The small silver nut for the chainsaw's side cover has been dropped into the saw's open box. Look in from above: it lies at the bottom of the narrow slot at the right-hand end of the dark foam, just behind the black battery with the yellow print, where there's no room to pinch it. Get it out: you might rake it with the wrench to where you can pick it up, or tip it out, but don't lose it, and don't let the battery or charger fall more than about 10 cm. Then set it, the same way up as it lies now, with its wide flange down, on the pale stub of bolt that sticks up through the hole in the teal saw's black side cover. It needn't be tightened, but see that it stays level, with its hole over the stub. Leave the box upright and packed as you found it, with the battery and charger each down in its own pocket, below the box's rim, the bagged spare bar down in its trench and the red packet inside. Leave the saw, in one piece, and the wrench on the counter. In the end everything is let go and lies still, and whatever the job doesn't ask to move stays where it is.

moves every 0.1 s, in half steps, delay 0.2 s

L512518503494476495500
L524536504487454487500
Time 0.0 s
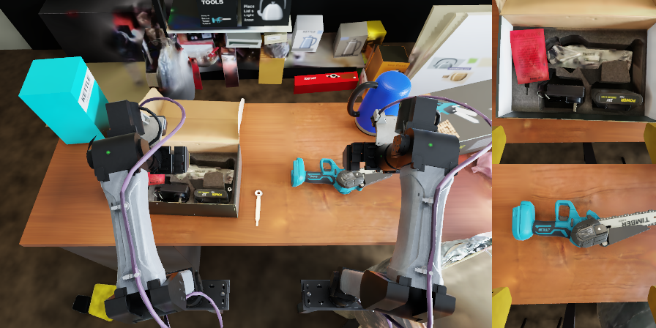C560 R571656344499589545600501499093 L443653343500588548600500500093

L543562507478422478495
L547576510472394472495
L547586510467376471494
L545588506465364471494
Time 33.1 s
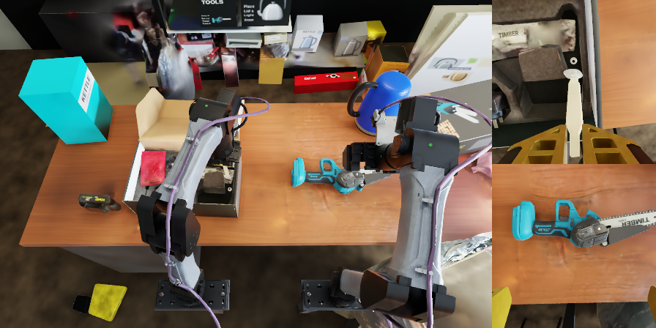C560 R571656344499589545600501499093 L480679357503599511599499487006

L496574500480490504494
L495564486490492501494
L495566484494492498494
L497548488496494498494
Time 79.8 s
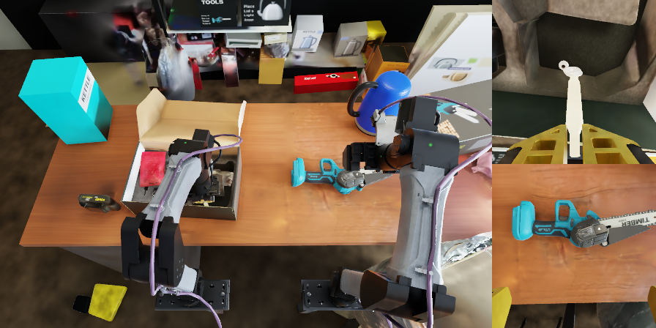C560 R571656344499589545600501499093 L464700335500600495600500507006

L504500504
L504500504
L502500504
L504500504
L502500504
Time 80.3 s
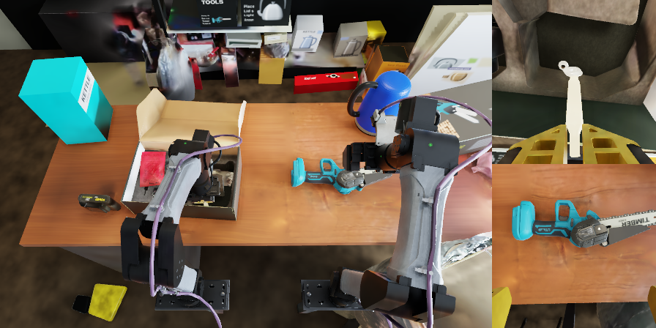C560 R571656344499589545600501499093 L464700335500600495600500507006

L502498504
L502498504
L502498504
L502498504
L500500504
L500500504
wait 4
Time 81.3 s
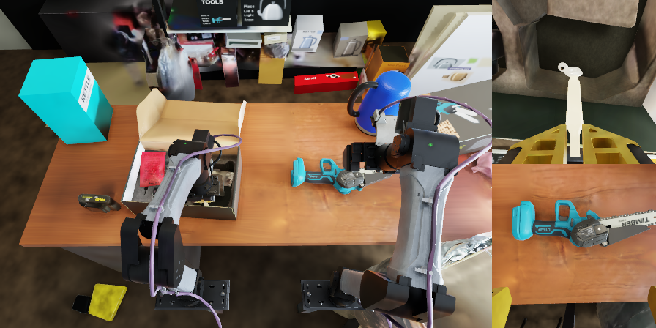C560 R571656344499589545600501499093 L464700335500600496600500507006

L504494502498502500494
L506488502
L504482502498510500494
L504476502498518500494
L490478499498526500494
L477482494496532500494
L469488492496534500494
L463490495496530500494
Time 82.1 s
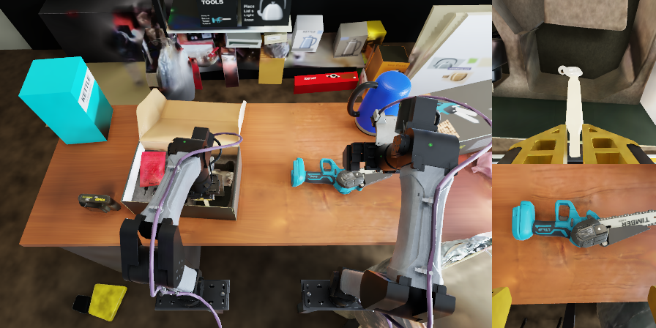C560 R571656344499589545600501499093 L464698336501600498600499500006

L472490496498524500494
L478492496498518500494
L480492496498512500494
L484492495498508502494
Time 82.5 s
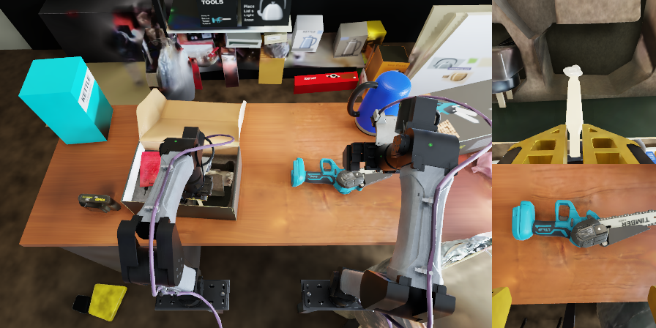C560 R571656344499589545600501499093 L459698336501600497599499489006

L490496495498506502494
L496500494
L496504494
L496506494
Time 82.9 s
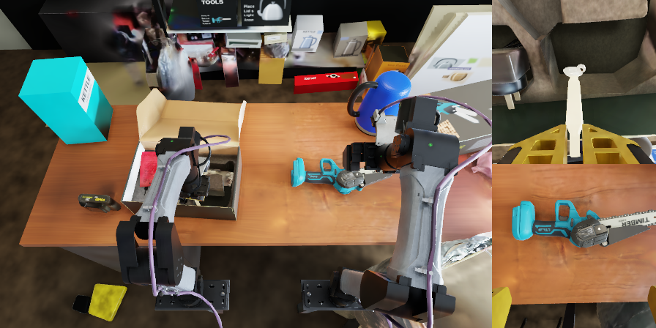C560 R571656344499589545600501499093 L458698337501600497599499486006

L496508494
L496510494
L496508496
L496506498
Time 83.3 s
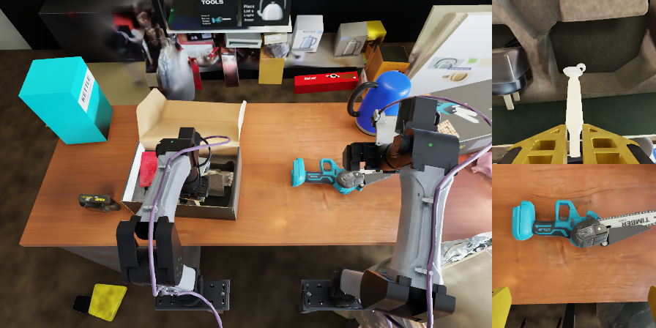C560 R571656344499589545600501499093 L458699336501600496599499485006

L496504498
L496506496
L496504496
L496504496
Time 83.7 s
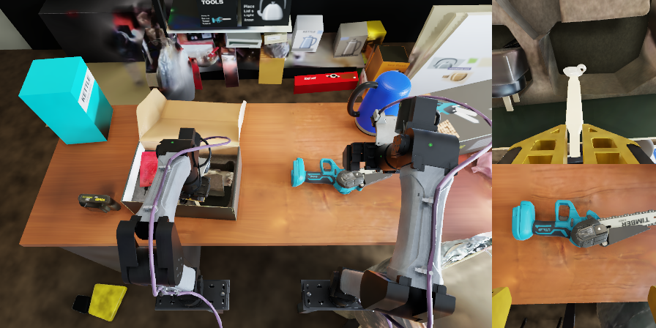C560 R571656344499589545600501499093 L458699336501600497599499485006

L498504496
L498504498
hold
hold
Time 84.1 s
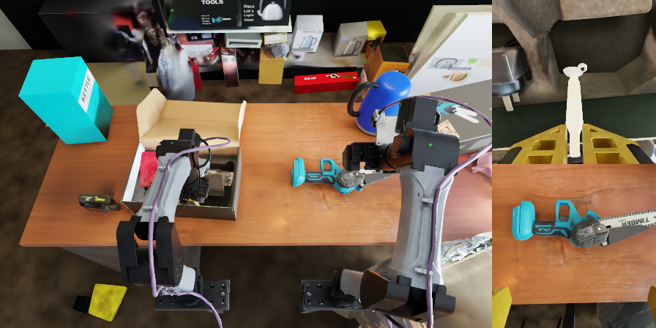C560 R571656344499589545600501499093 L457700336501600496599499484006

hold
L498500498
L498502498498500500494
L498502496
L500502496
L502502496
L506502496
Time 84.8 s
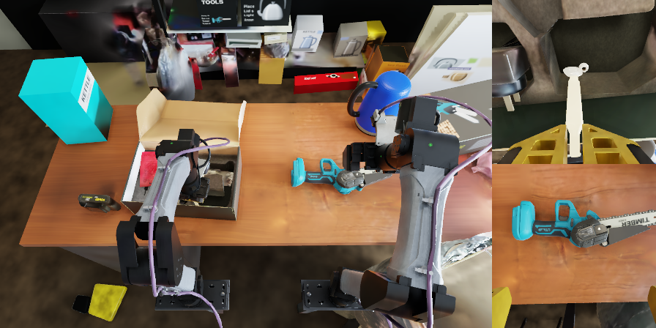C560 R571656344499589545600501499093 L457700336501600496599499484006

L508500495
L512500495
L516500495
L520500494
L524500494
L528500494
L530500494
L530500494
L527500492
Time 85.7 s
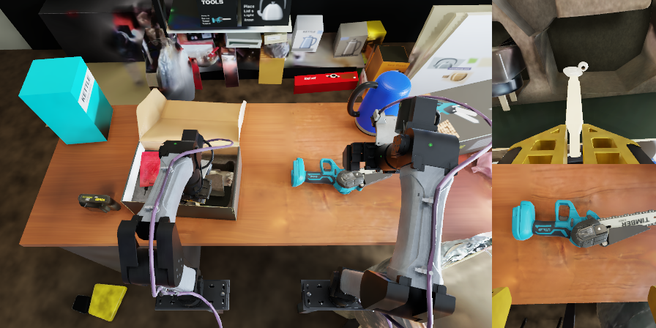C560 R571656344499589545600501499093 L458700335499600496599501483006

L527500492
L523500492
L520500494
L518500495
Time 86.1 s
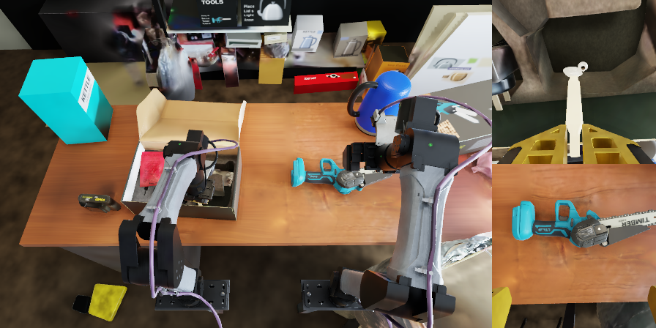C560 R571656344499589545600501499093 L460700335498600496599501483006

L518500495
L518500495
L516500495
L514498495
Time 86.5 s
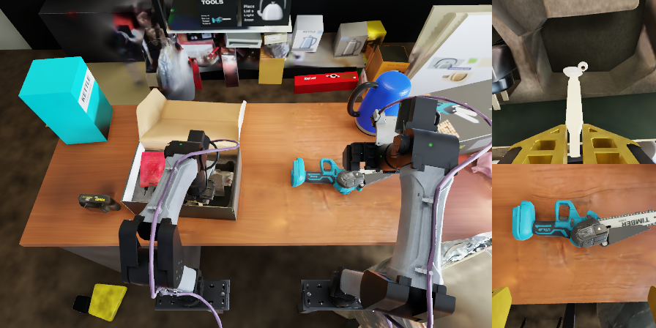C560 R571656344499589545600501499093 L461700335498600496599502484006

L510500497
L506500498
hold
hold
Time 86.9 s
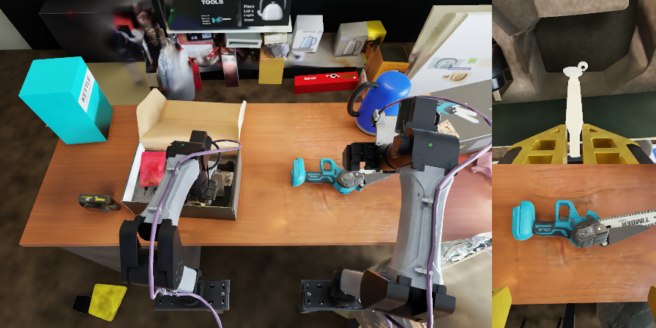C560 R571656344499589545600501499093 L462700335499600496599500485006

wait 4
L502498498498508500494
L504498498498514500494
L506500496498520500494
L508500495498524500494
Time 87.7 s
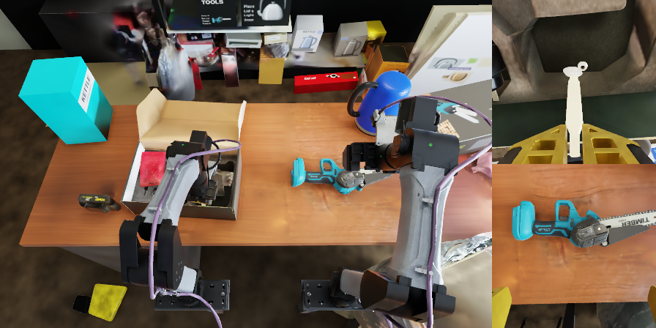C560 R571656344499589545600501499093 L463700334500600496599499484006

L506500496498522502494
L508500495498518502494
L508500495498512502494
L506500496498508502494
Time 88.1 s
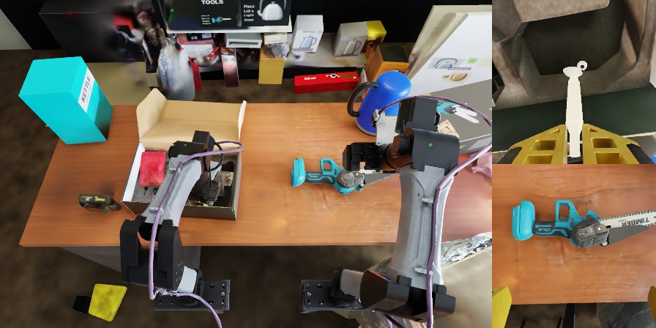C560 R571656344499589545600501499093 L465700334501600496597498476006

L506500496498506502494
L506500496
L504500496
L500500496
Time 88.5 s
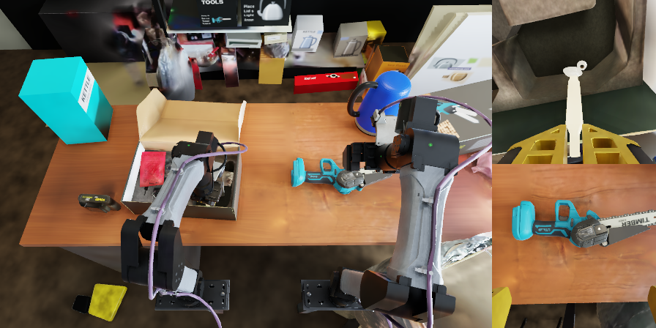C560 R571656344499589545600501499093 L466700334501600496596498473006

L498500496
L496500496
L496500496
L496500496
L496500496
L496500496
L496500496
L496500496
L496500496
L496500496
L496500496
L498500496
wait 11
L500498500
L500498502
L505496508
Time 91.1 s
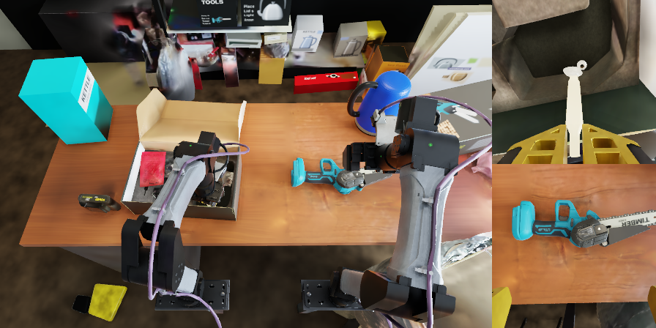C560 R571656344499589545600501499093 L467700334500600495596498472006

L507496511
L511496515
L514496519
L516498523
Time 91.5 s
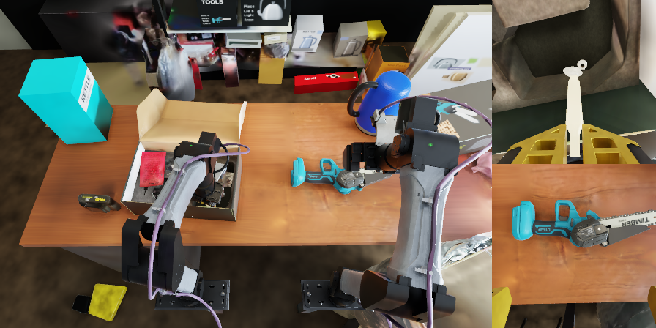C560 R571656344499589545600501499093 L467700333499600495596499471006

L516500525
L514500525
L512500523
L512500523504496496494
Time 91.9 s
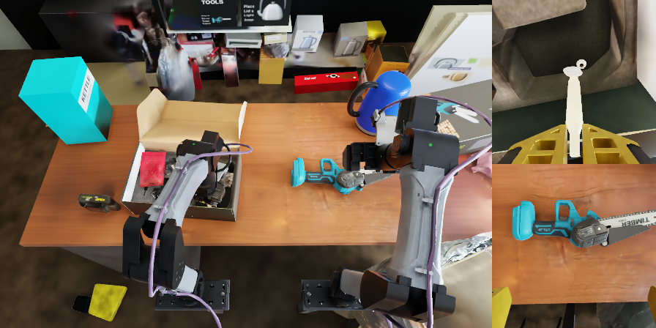C560 R571656344499589545600501499093 L468700333498600494595500470006

L512500523504496496494
L512500523504496496494
L510500521504496496494
L510498521506498496494
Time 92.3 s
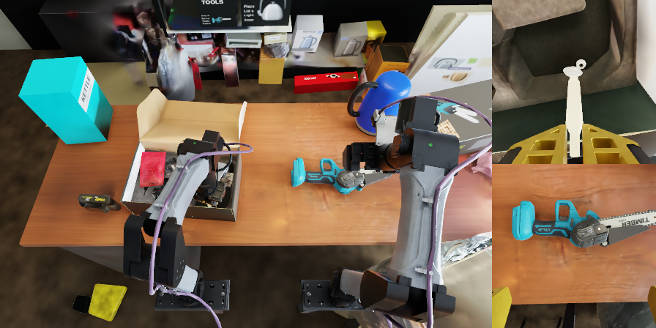C560 R571656344499589545600501499093 L468700334497600493596500471006

L510498519506498496494
L507498515506500496494
L507500511506500496494
L505502510
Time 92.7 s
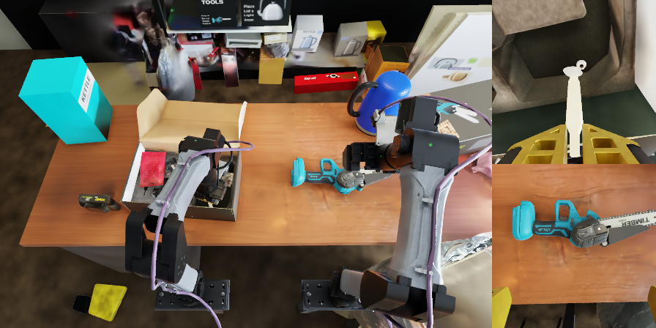C560 R571656344499589545600501499093 L468700335498600492596500472006

L505502510
L503500508
L500500506
hold
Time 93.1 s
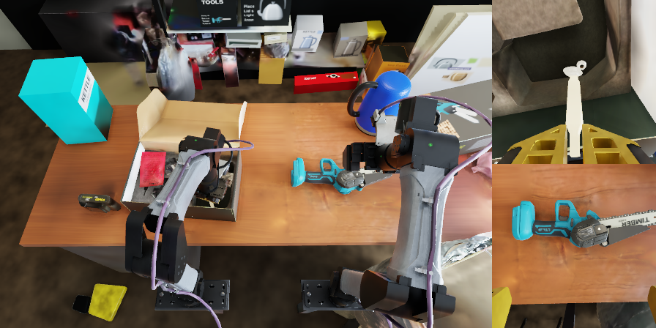C560 R571656344499589545600501499093 L469700336499600493596499472006

hold
hold
hold
hold
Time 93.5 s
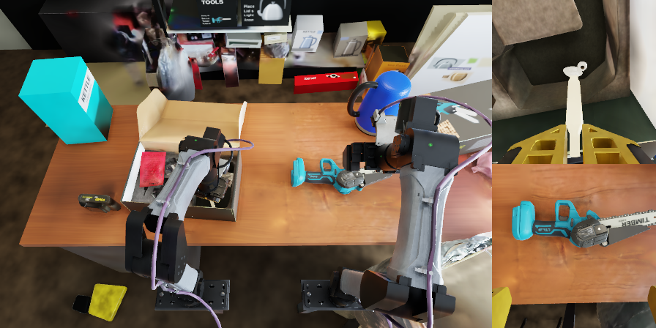C560 R571656344499589545600501499093 L469700336500600495596499472006

hold
L495500490500486502494
L493500485502472500494
L497500482500458500494
L498498480500450500494
L505498484500446500494
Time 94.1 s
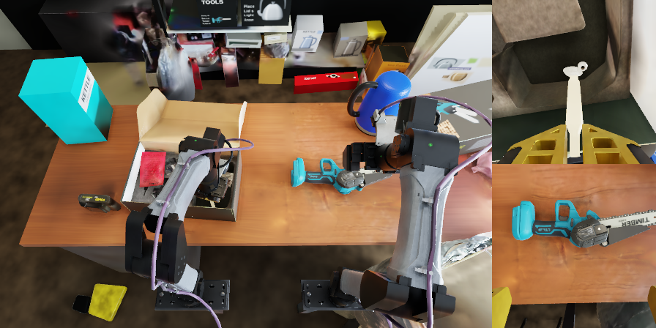C560 R571656344499589545600501499093 L469700336500600495597499478006

L505500484498444500494
L507500485496442500494
L509498487496442500494
L511498489496442500494
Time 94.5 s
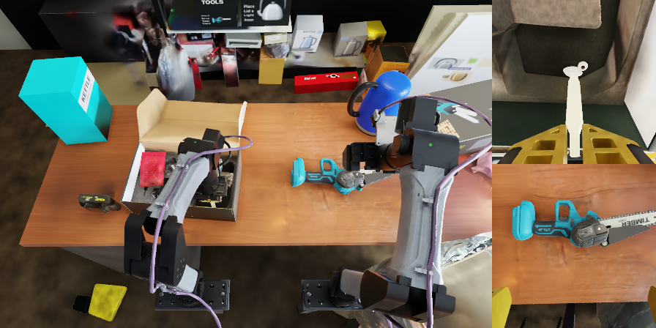C560 R571656344499589545600501499093 L469700336501600495600499502006

L511500489496442500494
L509500491494442500494
L509500493494444500494
L510500497494444500494
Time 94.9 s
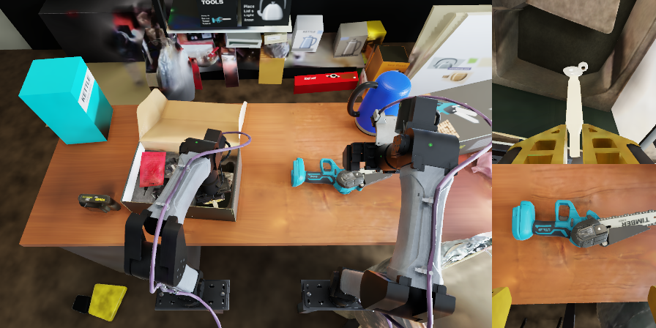C560 R571656344499589545600501499093 L471700335502600495596499528006

L510500499494444500494
L508500499494458500494
L504500500496472500494
L502498500496486500494
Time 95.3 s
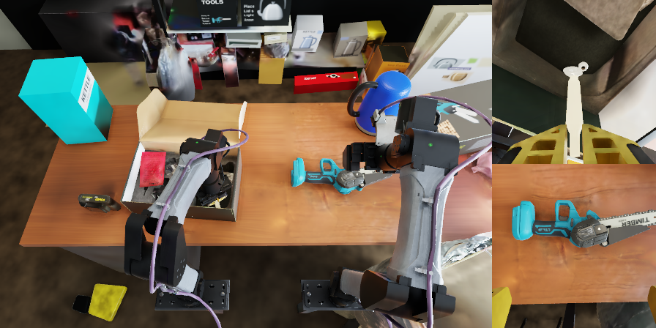C560 R571656344499589545600501499093 L472700335504600495586499552006

L502498500496492500494
L502498500496494500494
hold
hold
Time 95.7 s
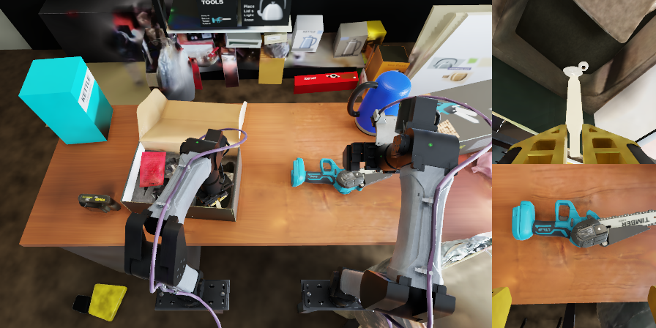C560 R571656344499589545600501499093 L472700335505600495581499558006

L498500496
L498500494
L498500494
L498500494
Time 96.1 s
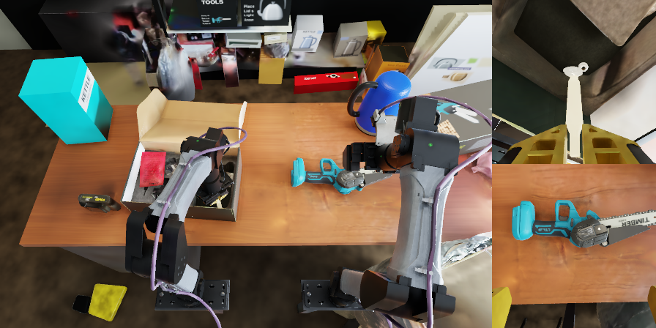C560 R571656344499589545600501499093 L472700336505600495580499560006

hold
hold
hold
hold
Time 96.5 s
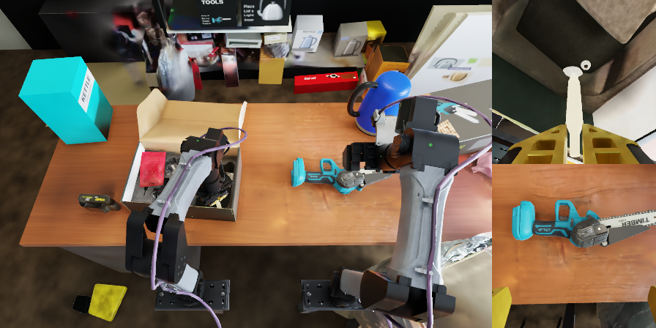C560 R571656344499589545600501499093 L472700335505600493580500560006

hold
L504500500
L506500500502502500494
L510502501
L512502503
L510502503
L510502503
L509500507500498500494
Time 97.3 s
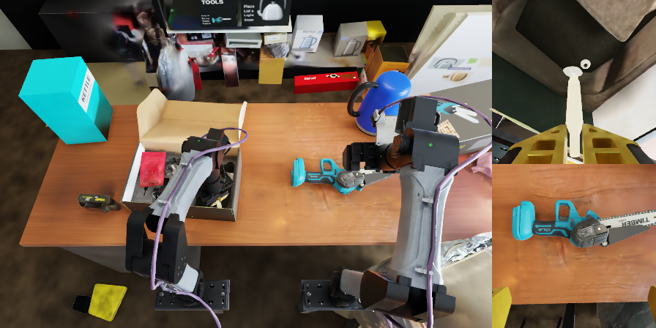C560 R571656344499589545600501499093 L473700335504600493581500559006

L509500511500494500494
L505500514500486500494
L503500514500480498494
L499500516500472498494
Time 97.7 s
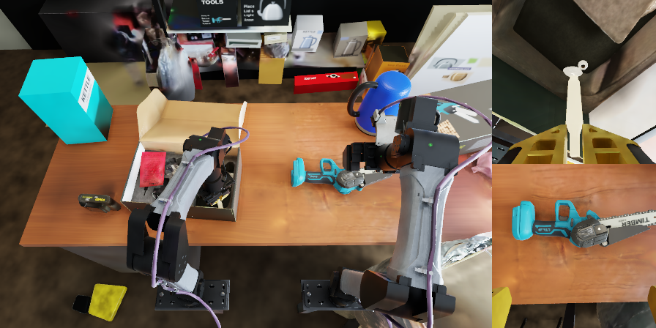C560 R571656344499589545600501499093 L473700336504600493580501561006

L497500518500468498494
L493500519500468498494
L492500519500466498494
L491500515500476500494
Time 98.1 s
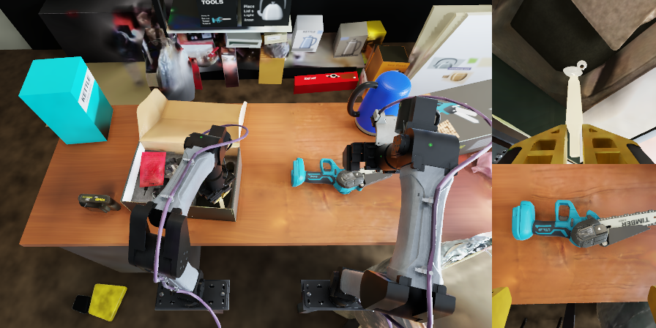C560 R571656344499589545600501499093 L474700338505600493573501569006

L495500510502484500494
L497502508502490500494
L495502506502494500494
L495502506
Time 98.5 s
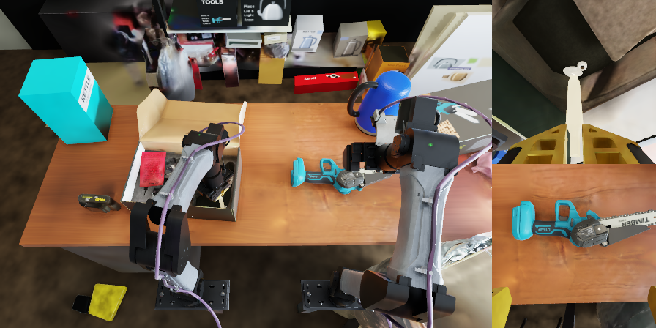C560 R571656344499589545600501499093 L473700339506600493565501576006

L495502506
L497502506
L498502506
L500500506
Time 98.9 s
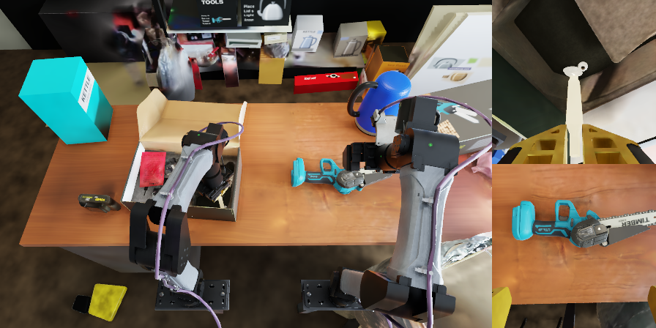C560 R571656344499589545600501499093 L473700339506600493564501577006

L500502506
L500500504
L500500504
hold
hold
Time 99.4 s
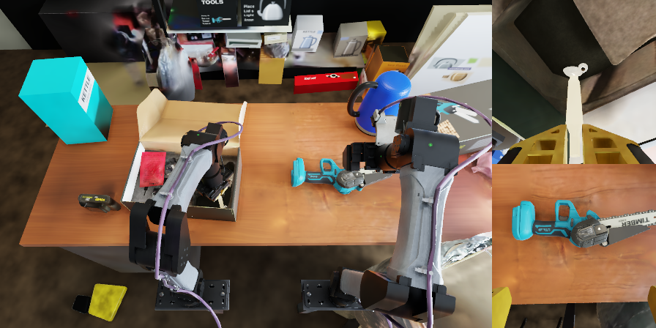C560 R571656344499589545600501499093 L473700340506600494564501577006

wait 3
L498494498
L496486494
L496478494500490500494
L498470494498484498494
L499472490498472498494
L503478486496462498494
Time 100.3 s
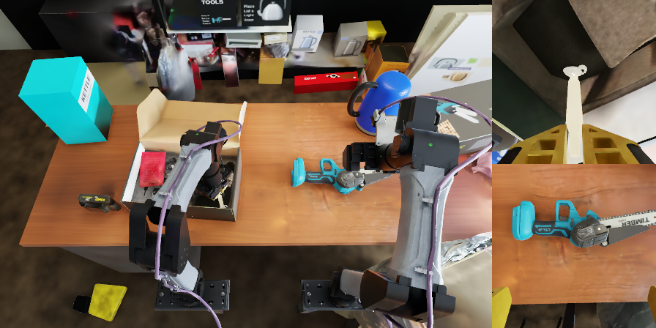C560 R571656344499589545600501499093 L472699341507600496562499578006

L509486485494456498494
L513488487496454500494
L513488487496466500494
L515490491498466500494
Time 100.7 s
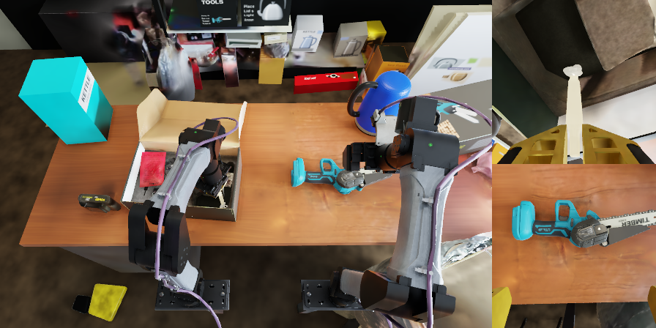C560 R571656344499589545600501499093 L473698341508600497547499588006

L519490492498466500494
L521492492500470500494
L522494494500468498494
L520496496502462498494
